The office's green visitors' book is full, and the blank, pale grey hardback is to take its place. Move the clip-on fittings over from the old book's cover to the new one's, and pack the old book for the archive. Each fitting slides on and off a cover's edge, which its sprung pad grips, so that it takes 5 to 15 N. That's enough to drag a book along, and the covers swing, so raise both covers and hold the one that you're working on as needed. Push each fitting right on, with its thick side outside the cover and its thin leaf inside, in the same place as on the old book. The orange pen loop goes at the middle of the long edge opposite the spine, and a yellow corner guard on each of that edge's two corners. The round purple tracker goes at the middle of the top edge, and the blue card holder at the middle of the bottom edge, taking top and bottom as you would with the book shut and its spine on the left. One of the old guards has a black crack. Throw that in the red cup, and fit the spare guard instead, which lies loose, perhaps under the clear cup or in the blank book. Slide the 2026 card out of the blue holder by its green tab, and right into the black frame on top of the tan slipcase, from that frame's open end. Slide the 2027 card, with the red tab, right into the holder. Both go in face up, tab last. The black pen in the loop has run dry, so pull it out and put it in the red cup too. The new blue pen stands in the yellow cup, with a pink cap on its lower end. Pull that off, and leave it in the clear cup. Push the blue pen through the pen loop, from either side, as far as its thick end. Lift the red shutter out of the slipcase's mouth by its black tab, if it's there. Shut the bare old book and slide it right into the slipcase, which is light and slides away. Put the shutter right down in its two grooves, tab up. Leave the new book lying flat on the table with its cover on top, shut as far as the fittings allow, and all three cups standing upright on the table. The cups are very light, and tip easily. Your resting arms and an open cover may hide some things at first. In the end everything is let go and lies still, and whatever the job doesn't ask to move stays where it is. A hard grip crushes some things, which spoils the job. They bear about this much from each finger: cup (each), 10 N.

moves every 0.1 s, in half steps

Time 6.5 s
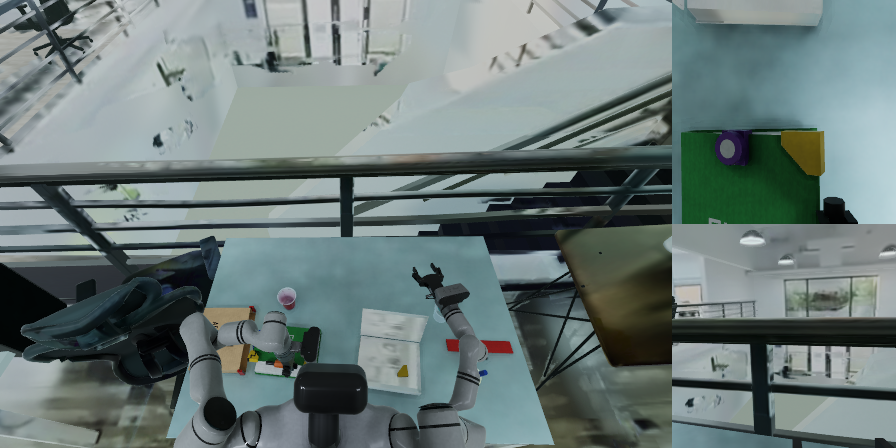C551 R571751400476524594597502524064e571743274 L456773323499600499488499401015e407707324

L503444546
L504448550e501438520
Re516494493 L504450554e501436518
Re516494493 L504452560
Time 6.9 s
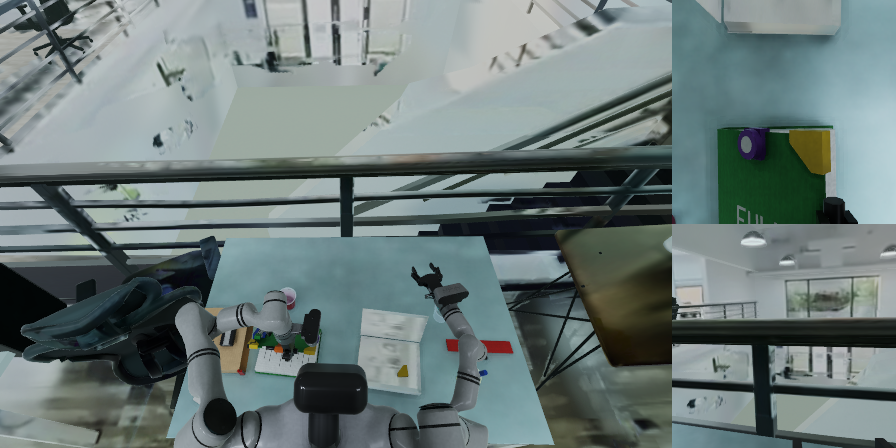C551 R570751400476523594597502524064e572742274 L457764331499600499488499401015e408697327

R504500500 L506456560
L507462562
L507466564
L509472562
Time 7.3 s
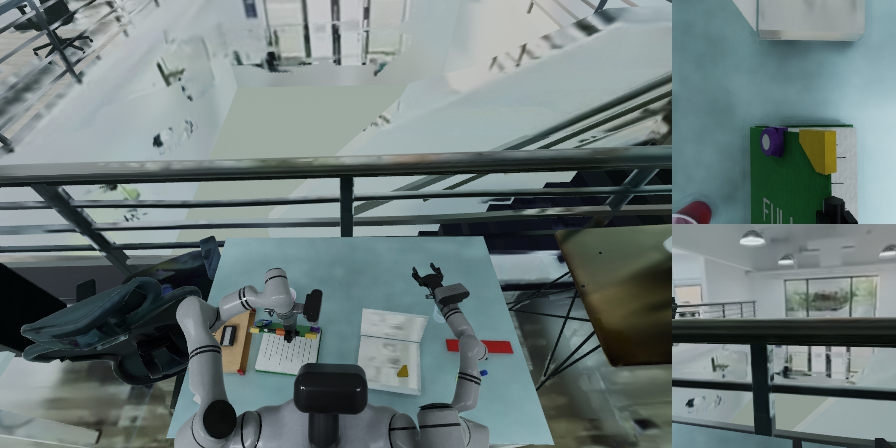C551 R571751400476524594597502524064e573742274 L458757342499600499488499401015e411691329

L508478558e517464509
L529488534e529472510
L549494510
R479494490498492494500e519492491 L566498495
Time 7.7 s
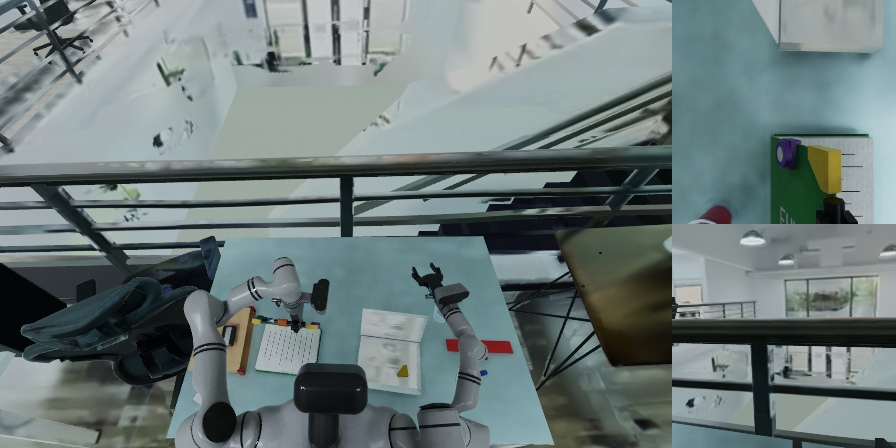C551 R571751400476523594597502524064e573742274 L463754349499600500489500401015e417686331

R458486479495484486500e527488488 L566500493
R450480470495480480500 L568500493
R445480468495478480500 L568500493
R443480468493478481500 L553494514501496492490
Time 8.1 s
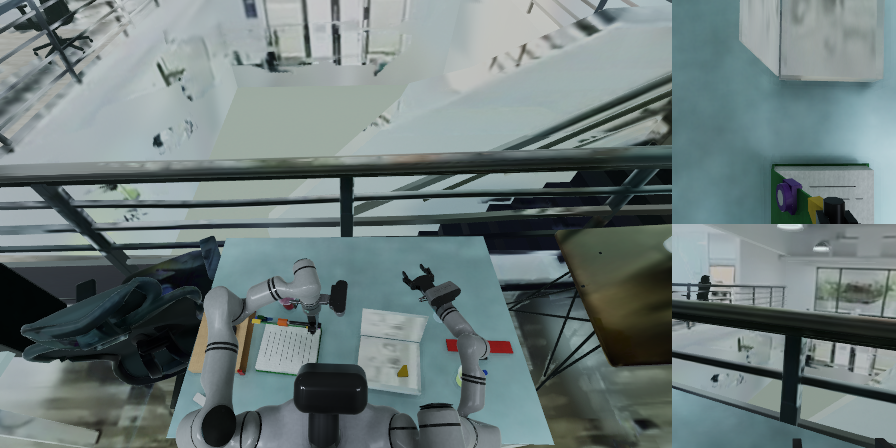C551 R559746394466531589592493538064e579739272 L477754348500600500489500401015e428685333

R443480468492478479500 L537490535503492486490
R442478470494478478500 L516484557506486479490
R442478470494478478500 L507482568508484473490
R441478468494476478500 L494486575508480471490
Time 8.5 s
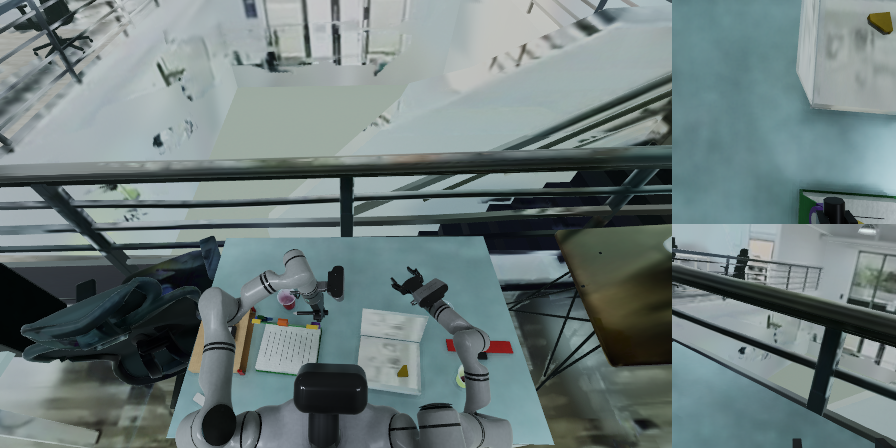C551 R547742388457540581583483553064e585735275 L482751359516599505498505400015e424686332

R439478468495476480500 L487490573508480469490
R439482468495478480500 L477498568508478467490
R437484469495478480500 L469502563507478465490
R440488470495480480500 L460510553507478465490
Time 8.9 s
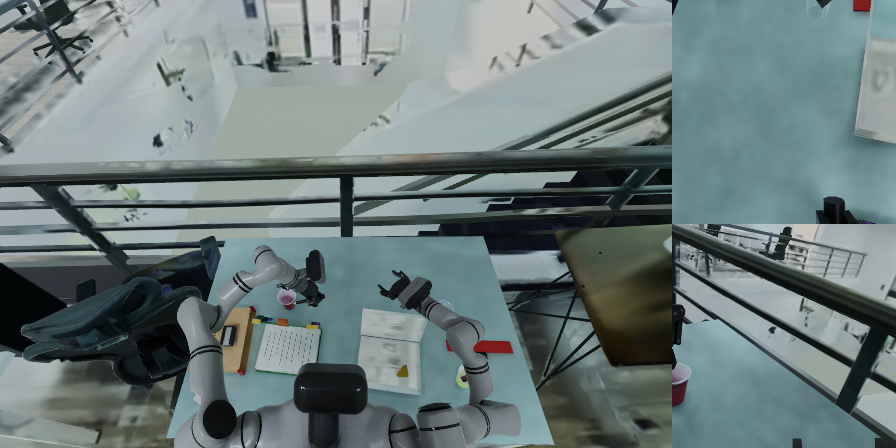C551 R534739381451550572572476566064e589729282 L478751372537592514513510401015e410692329

R440488470497480482500 L457514547507478465490
R437490469497480482495 L464516533506482475490
R437492469497480482495 L472512522503486484490
R438496471497480484494 L472510526506486477490
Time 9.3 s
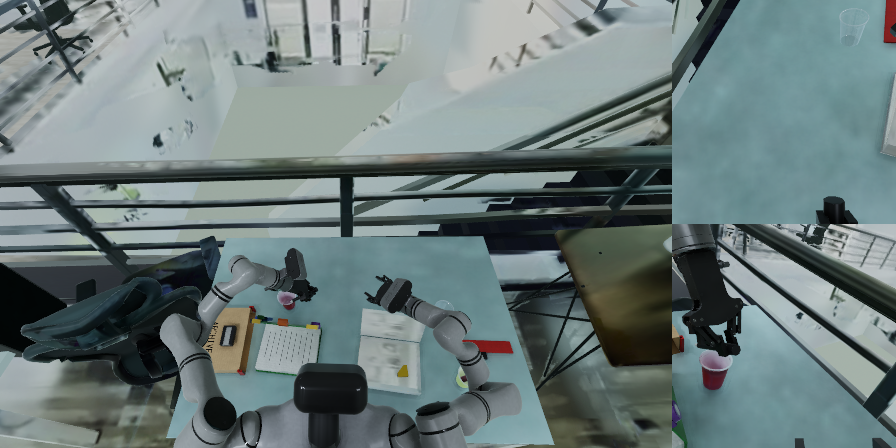C551 R523738375449557564560471574060e590724290 L473753378549585521524510404015e400700322

R438498471497482484500 L461514537508482469490
R437502469497484484495 L455520537506480467490
R435502469497484486500 L462518533504480470490
R438506471497484488495 L466516529504482474490
